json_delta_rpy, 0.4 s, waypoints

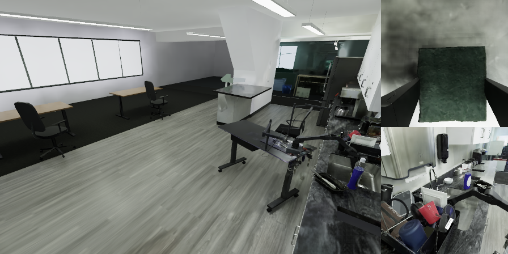R 577 4 30, 35 0 -94, 3 -100 1, 65. Camera 208 -2235 1180, -56 73 -38, 79 61 0

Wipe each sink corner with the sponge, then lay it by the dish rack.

{"arm": {"position": {"x": 20.0, "y": -1.6, "z": -2.7}, "rotation": {"roll": 0.0, "pitch": -0.6, "yaw": 0.4}, "grip": 0.70}}
